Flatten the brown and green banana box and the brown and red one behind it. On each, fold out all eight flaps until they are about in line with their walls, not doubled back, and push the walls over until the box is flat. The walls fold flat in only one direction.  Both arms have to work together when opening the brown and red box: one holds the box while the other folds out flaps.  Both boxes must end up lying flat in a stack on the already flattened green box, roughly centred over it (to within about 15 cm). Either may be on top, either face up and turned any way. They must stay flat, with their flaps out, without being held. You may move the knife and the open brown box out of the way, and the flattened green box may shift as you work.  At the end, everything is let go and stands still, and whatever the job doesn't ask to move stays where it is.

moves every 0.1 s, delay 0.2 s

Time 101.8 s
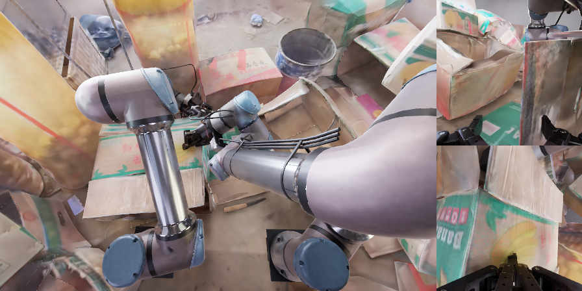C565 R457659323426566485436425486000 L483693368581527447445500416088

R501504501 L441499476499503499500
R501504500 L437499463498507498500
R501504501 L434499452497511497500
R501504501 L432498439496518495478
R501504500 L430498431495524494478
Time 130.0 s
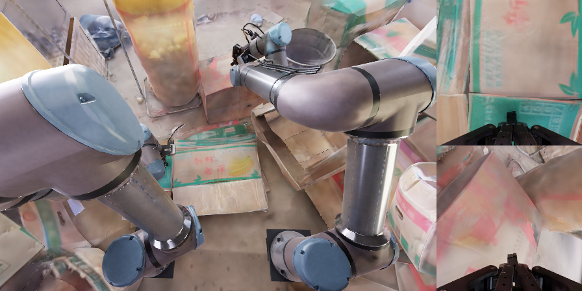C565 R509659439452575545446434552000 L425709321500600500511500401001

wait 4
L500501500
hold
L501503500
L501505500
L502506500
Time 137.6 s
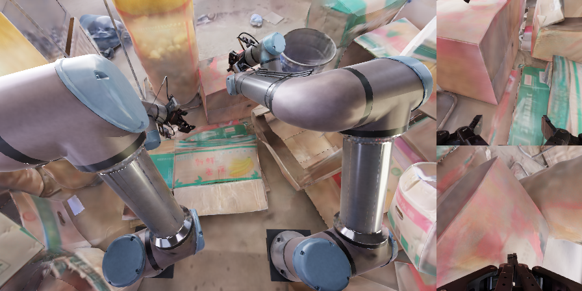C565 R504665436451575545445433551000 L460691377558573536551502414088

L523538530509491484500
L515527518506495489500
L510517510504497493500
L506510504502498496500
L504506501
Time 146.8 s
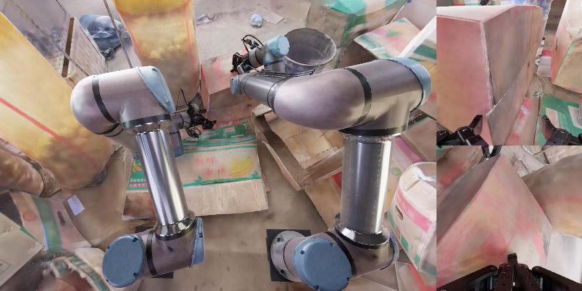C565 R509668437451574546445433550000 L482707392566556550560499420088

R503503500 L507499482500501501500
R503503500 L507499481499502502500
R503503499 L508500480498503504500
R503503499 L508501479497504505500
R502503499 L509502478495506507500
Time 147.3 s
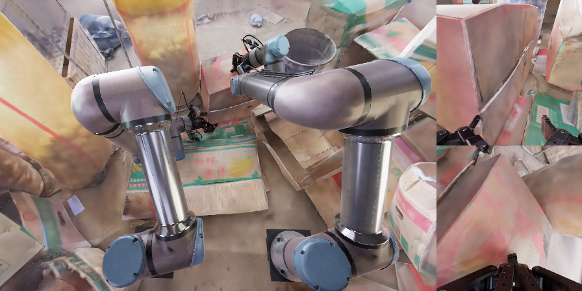C565 R509668437451574546445433550000 L484708386566557549560500420088

R502503499 L510503477494507508500
R502503499 L510505476494508508500
R502503500 L510506474494509509500
R502503500 L508507474494509509500
R502503500 L508507474494508509500
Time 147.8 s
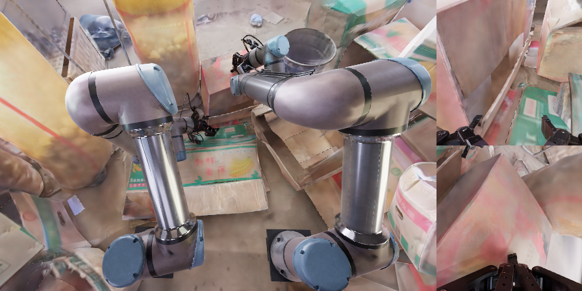C565 R509668437451574546445433550000 L486709380564564542554500416088

R502503499 L506506478495507507500
R502503499 L505505482496506506500
R502503499 L504503487497504504500
R502503499 L502502492498503502500
R502503499 L502502494
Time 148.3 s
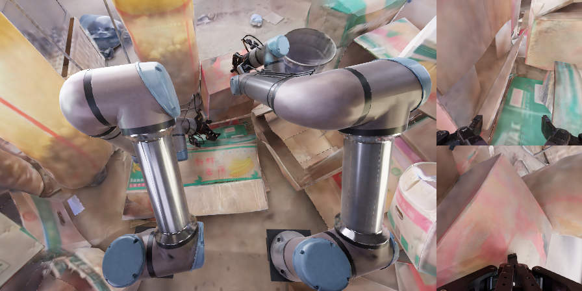C565 R509668437451574546445433550000 L488711374561571534548500412088

R502503499 L501501496
R502503499 L501501497
R502503499 L501500498
R502503499
R502503499
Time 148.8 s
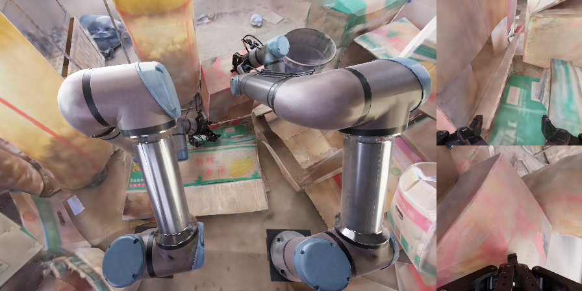C565 R509668437451574546445433550000 L488711372561572532547500412088

R502503499
R502503499
R502503499
R502503499
R502503499
R502503499 L500497502502500502487
R502503499 L501493503503501503487
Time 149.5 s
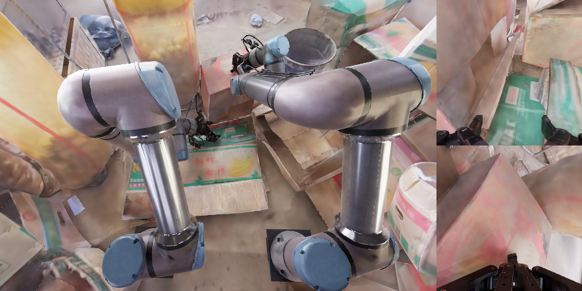C565 R509668437451574546445433550000 L488711372561572532546499411088

R502503499 L503485506506502508487
R502503499 L505478509508503511490
R502503499 L513475513512505517478
R502503500 L521474518515506521483
R502503500 L530477521518507523483
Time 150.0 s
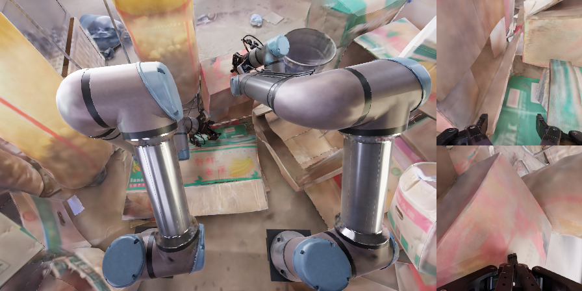C565 R509668437451574546445433550000 L490707374556575535544509411074

R502503500 L536479525519507524483
R502503499 L540484525518507522480
R502503499 L542488525516506521487
R502503499 L542493525513505517487
R502503499 L543499524511504514487
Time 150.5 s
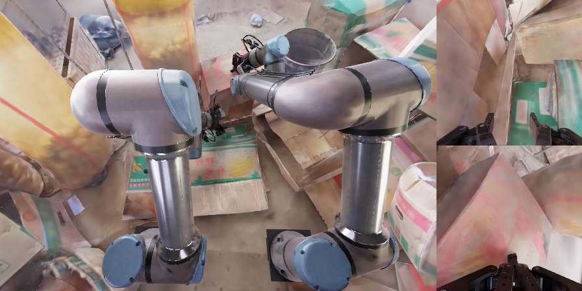C565 R509668437451574546445433550000 L501701380541579546532535412053

R502503499 L540503523509503511500
R502503499 L538505522507502509500
R502503499 L531505518505502507500
R502503500 L525505514504501506500
R502503500 L516504509503501504500
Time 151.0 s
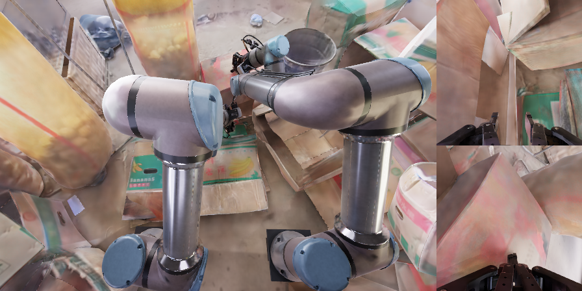C565 R509668437451574546445433550000 L512701386535578552525546415044

R502503500 L509503506
R502503499 L504503504
R502503499 L501502503
R502503499 L500502502
R502503499 L499502501
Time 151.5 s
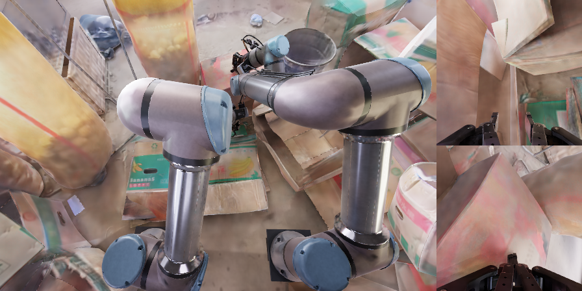C565 R509668437451574546445433550000 L516701387533578553522549416044

R502503499
R502503499
R502503499
R502503500
R502503499
R502503499
R502503499
R502503499 L501501501
R502503499 L501502502
R502503499 L503506505
R502503500 L504510508
R502503500 L506514510
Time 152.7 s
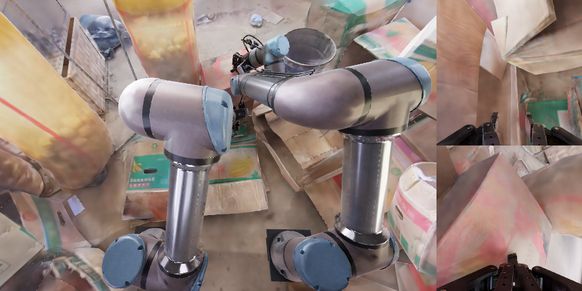C565 R509668437451574546445433550000 L516702388532578554522549416044

R502503499 L507516512
R502503499 L508517512
R502503499 L508517512
R502503499 L507514510
R502503499 L506512508
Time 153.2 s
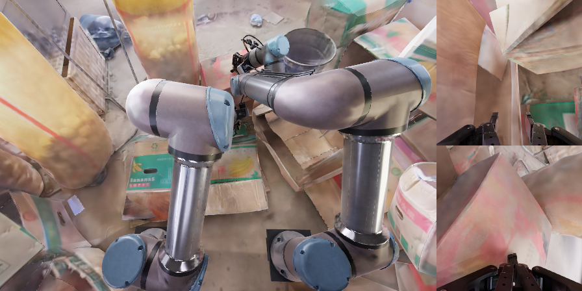C565 R509668437451574546445433550000 L518707392532578554522549416044

R502503499 L504508505
R502503499 L503505503
R502503500 L502503502
R502503500 L502501501
R502503499
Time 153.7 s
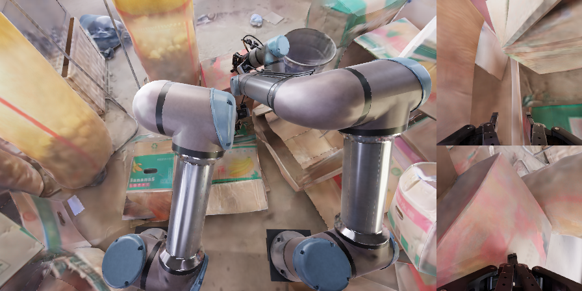C565 R509668437451574546445433550000 L519709393532578554522549416044

R502503499
R502503499
R502503499
R502503499
R502503499
R502503500
R502503500
R502503500
R502503499 L499500499500500500460
R502503499 L499500500500500500460
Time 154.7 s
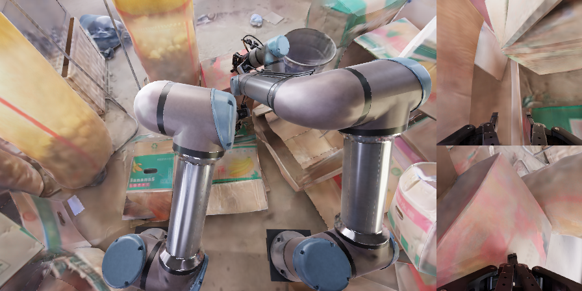C565 R509668437451574546445433550000 L520710393532578554522549416044

R502503499 L499499500500500500460
R502503499
R502503499 L500499501500500500466
R502503499 L500499501500500500480
R502503499 L500500500500500500494
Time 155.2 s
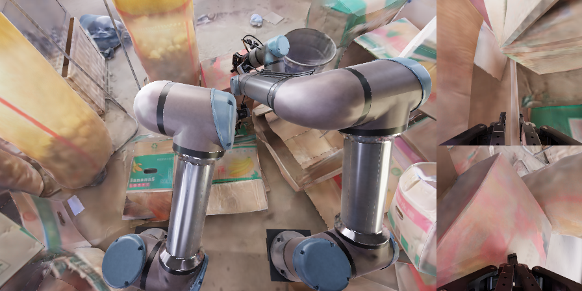C565 R509668437451574546445433550000 L520710393532578553522549416006

R502503499
R502503499
R502503499
R502503499
R502503499
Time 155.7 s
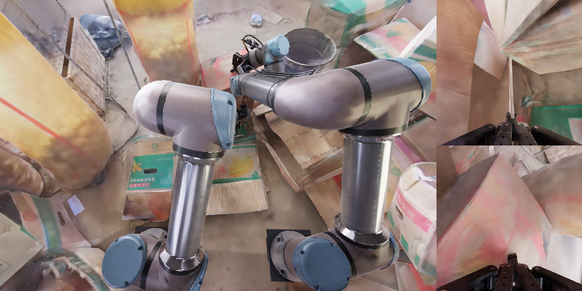C565 R509668437451574546445433550000 L519710393532578554522549416001

R502503499
R502503499
R502503499
R502503499
R502503499
R502503499
R502503499
R502503499
R502503499
R502503499
R502503499
R502503499
R502503499
R502503499
R502503499
R502503499
R502503499
R503497500
R504492500
R508478500
R511464501
R522447499
R532434496
R549425490
R562418484
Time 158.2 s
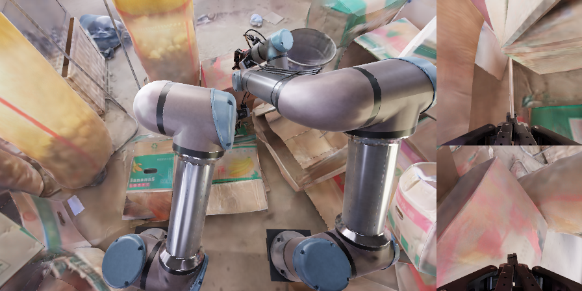C565 R512660437451575545445434551000 L519710393532578554522549416001

R572414480 L500498501499500499499
R579412477 L499495501498500499499
R581411475 L498489502495500498499
R582411473 L497483504492501498499
R574417461498503500540 L496477506490501497499
